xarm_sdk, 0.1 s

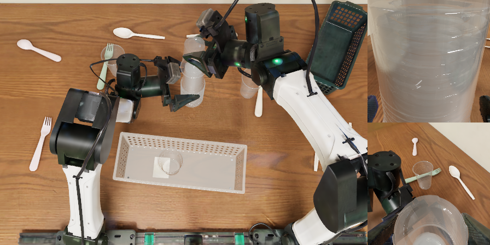R 432 6 258, 38 80 -45, 89 -45 -5, 54. L 422 4 104, 17 -98 -11, -98 -18 2, 90. Camera 25 35 904, 33 -1 -94, 0 -100 1
right.set_servo_cartesian([432.0, 5.9, 258.0, -173.5, -62.8, 57.4])
right.set_gripper_position(502)
left.set_servo_cartesian([422.4, 4.1, 103.9, 171.9, -83.5, -71.8])
left.set_gripper_position(827)

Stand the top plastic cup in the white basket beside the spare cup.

right.set_servo_cartesian([425.5, 3.6, 281.6, -155.3, -60.9, 38.7])
right.set_gripper_position(495)
left.set_servo_cartesian([415.0, 29.4, 107.4, 170.1, -83.3, -70.1])
left.set_gripper_position(840)
